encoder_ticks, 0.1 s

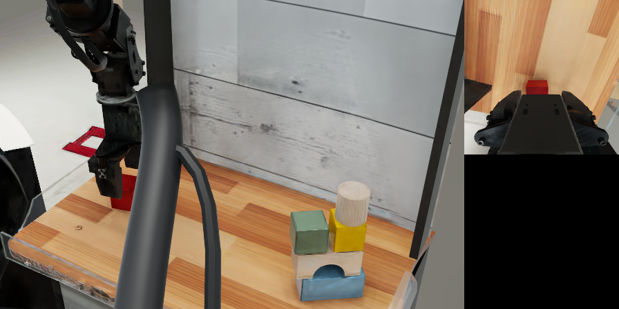R joints 23 21 20 3 52 97, 299 120 47, -2 -1 -100, -97 -23 2, 55. Camera -136 -258 436, 74 40 -54, 48 -88 0
2307,2284,2275,2077,2635,3150,55

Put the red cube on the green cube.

2307,2284,2275,2079,2635,3151,56
